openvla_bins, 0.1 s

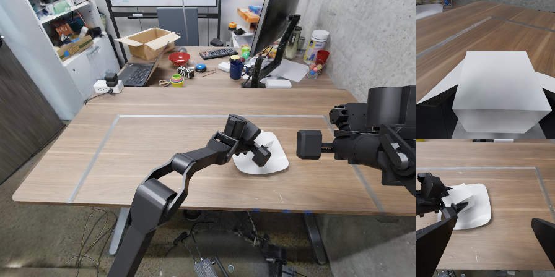R 288 7 483, 3 -10 99, 100 1 -3, 86. L 196 16 752, 76 -6 65, 55 60 -58, 61. Camera 632, -1 -69 -72

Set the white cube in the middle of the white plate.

128 128 128 128 128 128 255 128 131 131 128 128 128 152
